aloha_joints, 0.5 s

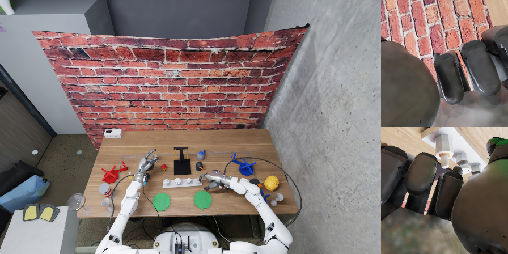R joints -39 -56 -35 -86 -18 37 18, 491 -128 80, -7 38 -92, -90 -42 -10, 44, tips -68 -137 230, -66 -194 230, -30 -139 134, -6 -137 139, 10 -146 127. L joints 47 31 22 -77 -39 -17 -2, 649 186 199, 33 -92 19, 88 23 -42, 95, tips -73 119 217, -77 232 215, -28 153 120, -7 157 116, 12 162 110. Camera -71 -41 1339, 65 0 -76, -2 -100 -1
[0.825, 0.536, 0.380, -1.344, -0.673, -0.288, -0.039, 1.00, -0.073, 0.119, 0.217, -0.077, 0.232, 0.215, -0.028, 0.153, 0.120, -0.007, 0.157, 0.116, 0.012, 0.162, 0.110, -0.680, -0.979, -0.617, -1.509, -0.312, 0.637, 0.320, 0.47, -0.068, -0.137, 0.230, -0.066, -0.194, 0.230, -0.030, -0.139, 0.134, -0.006, -0.137, 0.139, 0.010, -0.146, 0.127]

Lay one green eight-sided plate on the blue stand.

[0.825, 0.536, 0.380, -1.344, -0.673, -0.288, -0.039, 1.00, -0.073, 0.119, 0.217, -0.077, 0.232, 0.215, -0.028, 0.153, 0.120, -0.007, 0.157, 0.116, 0.012, 0.162, 0.110, -0.562, -0.986, -0.718, -1.606, -0.677, 0.757, 0.404, 0.46, -0.068, -0.137, 0.230, -0.066, -0.194, 0.230, -0.030, -0.139, 0.134, -0.006, -0.137, 0.139, 0.010, -0.146, 0.127]
